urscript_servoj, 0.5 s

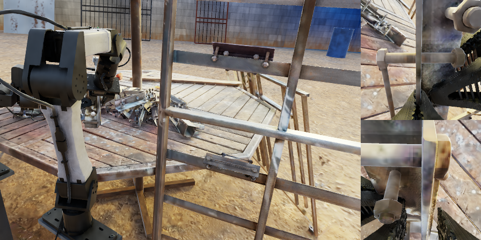R joints 25 83 80 -63 -23 -22, 268 -28 212, 17 51 -84, 80 -57 -18, 30. L joints -47 53 21 23 -12 -39, 253 2 202, 80 -58 -17, -38 -70 60, 3. Camera -301 -667 519, 80 45 -40, 51 -86 6
servoj([0.4438, 1.4476, 1.4023, -1.1055, -0.3948, -0.3846]) # right
rq_move(173) # right
servoj([-0.8250, 0.9318, 0.3602, 0.4090, -0.2069, -0.6872]) # left
rq_move(247) # left

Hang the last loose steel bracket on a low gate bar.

servoj([0.4410, 1.4353, 1.3952, -1.0915, -0.3877, -0.3862]) # right
servoj([-0.8250, 0.9333, 0.3602, 0.4090, -0.2069, -0.6872]) # left
rq_move(255) # left
